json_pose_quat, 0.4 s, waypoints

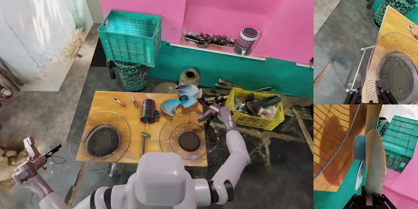R 664 -339 130, 77 46 -44, 27 40 88, 9. L 354 627 172, 72 -14 -68, 21 -89 41, 27. Camera -83 10 1318, 52 -2 -85, -7 -100 -1
{"right": {"position": [0.664, -0.339, 0.130], "rotation": [0.306, 0.341, 0.777, 0.431], "gripper": 0.009}, "left": {"position": [0.354, 0.627, 0.172], "rotation": [0.155, 0.898, 0.182, 0.370], "gripper": 0.027}}

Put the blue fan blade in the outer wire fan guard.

{"right": {"position": [0.655, -0.340, 0.136], "rotation": [0.332, 0.327, 0.756, 0.459], "gripper": 0.000}, "left": {"position": [0.353, 0.628, 0.172], "rotation": [0.154, 0.898, 0.181, 0.370], "gripper": 0.026}}
